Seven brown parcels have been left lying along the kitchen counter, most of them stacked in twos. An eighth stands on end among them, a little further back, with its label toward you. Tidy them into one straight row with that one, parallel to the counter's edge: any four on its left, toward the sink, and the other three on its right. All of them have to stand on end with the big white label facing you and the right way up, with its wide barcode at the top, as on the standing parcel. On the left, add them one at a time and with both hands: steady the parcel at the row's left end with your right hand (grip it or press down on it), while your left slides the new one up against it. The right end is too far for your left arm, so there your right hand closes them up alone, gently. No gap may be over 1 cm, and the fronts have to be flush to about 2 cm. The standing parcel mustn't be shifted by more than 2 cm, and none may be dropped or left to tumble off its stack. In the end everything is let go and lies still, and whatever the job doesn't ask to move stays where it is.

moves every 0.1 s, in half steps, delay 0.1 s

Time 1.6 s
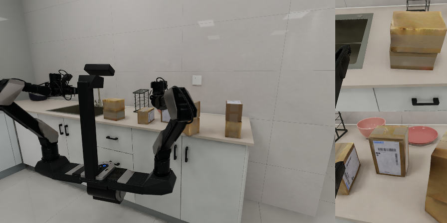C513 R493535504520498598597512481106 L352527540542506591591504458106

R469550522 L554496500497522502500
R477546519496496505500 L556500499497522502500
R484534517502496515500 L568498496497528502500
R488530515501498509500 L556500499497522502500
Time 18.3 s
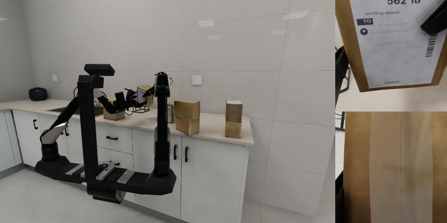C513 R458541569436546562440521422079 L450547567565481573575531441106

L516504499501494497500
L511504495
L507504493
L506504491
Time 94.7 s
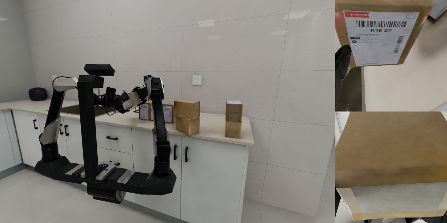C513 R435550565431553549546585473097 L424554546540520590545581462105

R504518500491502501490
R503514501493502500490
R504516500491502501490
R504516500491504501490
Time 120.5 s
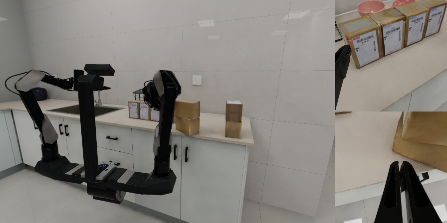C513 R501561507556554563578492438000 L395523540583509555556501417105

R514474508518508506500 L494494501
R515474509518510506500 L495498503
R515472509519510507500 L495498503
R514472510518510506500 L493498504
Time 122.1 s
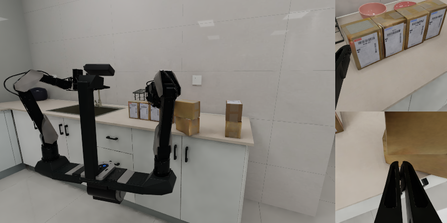C513 R506558508560550562572500431000 L395522540582508556557501418105

R510500513
R520500525
R528502530
R528506530
R524508532
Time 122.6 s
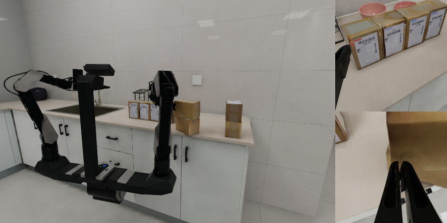C513 R510557513559550564573501432000 L395522540582508556557501418105

R521508534
R522506536
R525506536
R524506532
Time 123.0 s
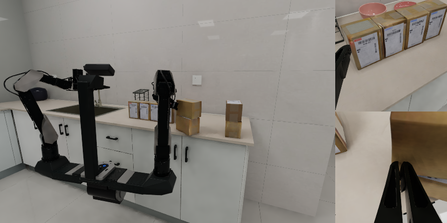C513 R514557520559550563573501431000 L395522540582508556557501418105

R523506526
R520506521
R512506512
R508506509
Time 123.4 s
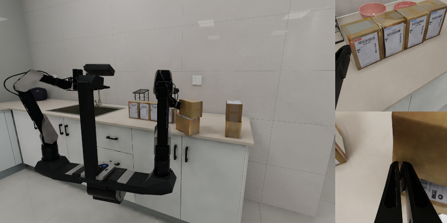C513 R518558523559550563572501431000 L395522540582508556557501418105

R509504511
R513504513
R515506512
R514506510
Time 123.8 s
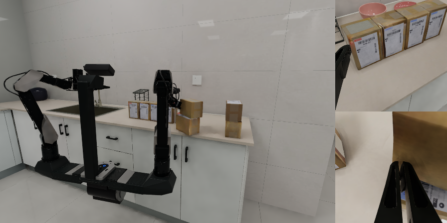C513 R519558525559550563572501431000 L395522540582508556557501418105

R510506508
R505504504
R502504503
R501504502
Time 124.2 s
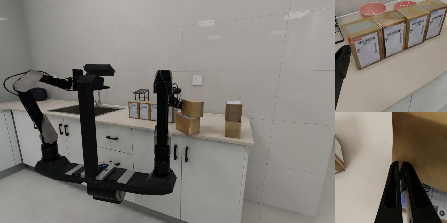C513 R521558526560550563572501431000 L395522540582508556557501418105

R501506502
R501506502
R500506500
R500504500
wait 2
R481494495
R460486489
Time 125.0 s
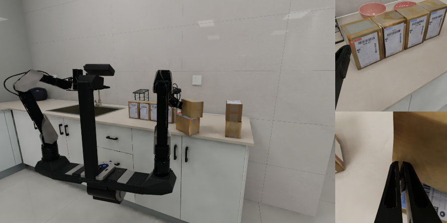C513 R520558526560551562572501430000 L395522540582508556557501418105

R454468491502492503500
R464454492504486507500
R478428488508482514500
R482410483508478516500
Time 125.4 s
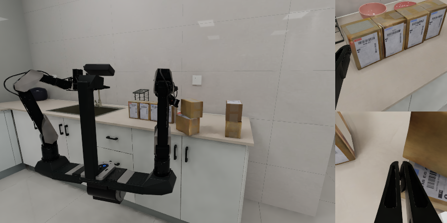C513 R512552525551554567578504437000 L395522540582508556557501418105

R513404480503480517500
R535410481500484514500
R561430481497494511540
R569450486495496510540
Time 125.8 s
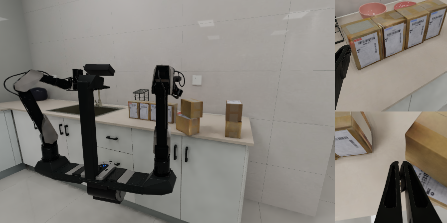C513 R516536521535560572585512449011 L395522540582508556557501418105

R574468490492498510540
R576478490495500510540
R580488488496500512540
R581492487496500512540
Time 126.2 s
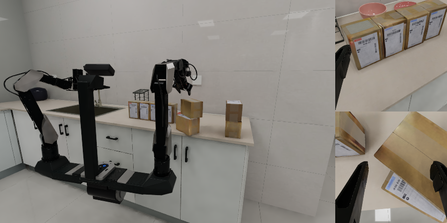C513 R529531519527565571586516453075 L395522540582508556557501418105

R583502489500502514531
R581510490503500517516
R580516488504500518505
R576524493505498520500
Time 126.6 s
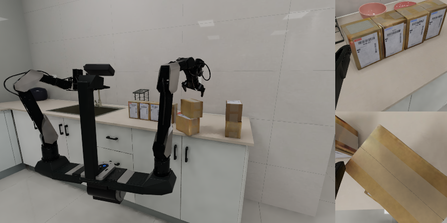C513 R543532517517566573585527456105 L395522540582508556557501418105

R566530499504496518500
R555532501501496516500
R543526501501496513500
R529516501501498509500
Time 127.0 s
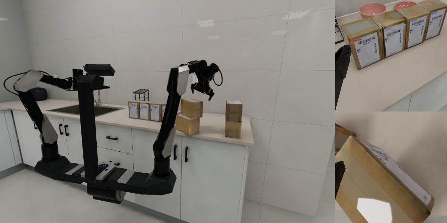C513 R554537517506566575584538460106 L395522540582508556557501418105

R522514501501500506500
R515512502501498506500
R516512499501498506500
R516512499501498506500
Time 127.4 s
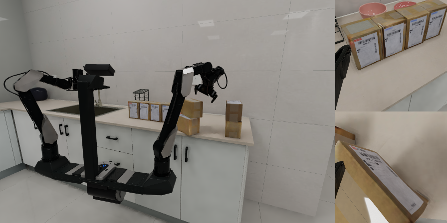C513 R557539517503565576583541462106 L395522540582508556557501418105

R514510500
R513510502500498504500
R510508501
R512508500502498503500
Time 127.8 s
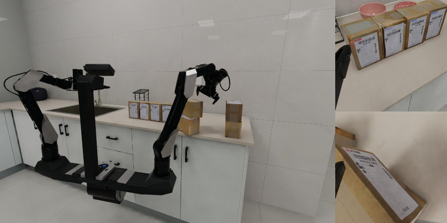C513 R560541517500564577582544463106 L395522540582508556557501418105

R504504500
hold
hold
hold
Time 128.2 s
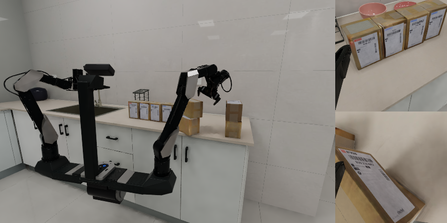C513 R561542517499564577582545464106 L395522540582508556557501418105

R488490500502494496500
R478482499506486491500
R466472498512480488500
R459464495514476484500
R461466494514476482500
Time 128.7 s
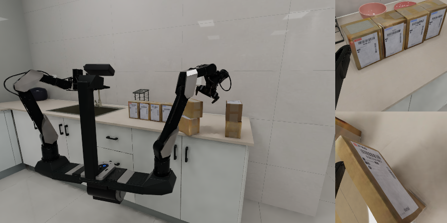C513 R555538517493559581589540479106 L395522540582508556557501418105

R464470494514476482500
R470478493515476479500
R474482492514478477500
R475484490513478480500
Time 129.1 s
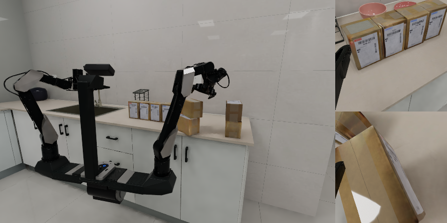C513 R549534516486552585596527499106 L395522540582508556557501418105

R472484489517476482500
R468488487517476485500
R467490485515478486500
R477492489509486492500
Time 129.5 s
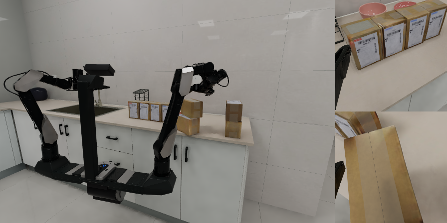C513 R543531515476543587597513520106 L395522540582508556557501418105

R480500491506490494500
R480506491506488491500
R480506491505488492500
R484504493503490493500
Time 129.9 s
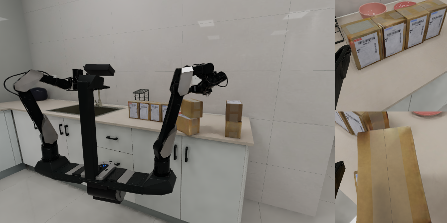C513 R540532513471541587596507528106 L395522540582508556557501418105

R488506496501492494500
R491512496500492493500
R491514496499492494500
R491512496498492497500
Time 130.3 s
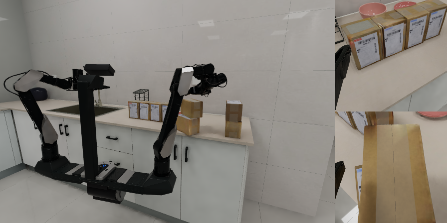C513 R538533512469541585594501534106 L395522540582508556557501418105

R494506499
hold
hold
hold
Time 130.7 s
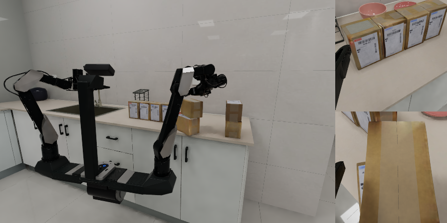C513 R538534512467542585593501536106 L395522540582508556557501418105

hold
R499524498
R500546496499502498500
R497556492
R495548491
R497540492
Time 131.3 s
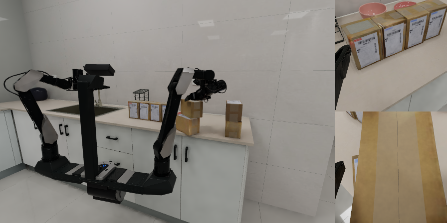C513 R538544512467542585593501536106 L395522540582508556557501418105

R500532493
R500526493
R500520496
R500516496
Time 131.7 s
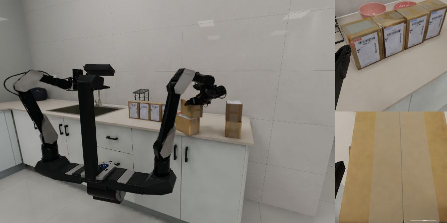C513 R538550511467543584593501536106 L395522540582508556557501418105

R500512496
R500512496
R500514496
R500512496
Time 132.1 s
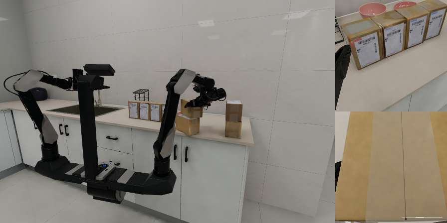C513 R538553511467543584593501536106 L395522540582508556557501418105

R501506497502500499460
R499500498502500499460
R501498497500502500471
R499498498500502500483
